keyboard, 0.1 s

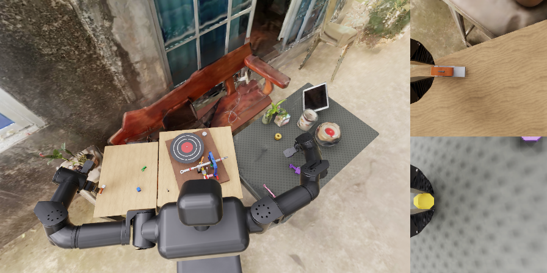R 647 1282 591, 42 89 16, -35 0 94, 20. L -678 1224 319, 1 100 3, 97 0 -26, 16. Camera 1300, -2 87 49, 100 2 0

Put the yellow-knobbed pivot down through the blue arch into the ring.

R> d1 r1 x20 L> x1
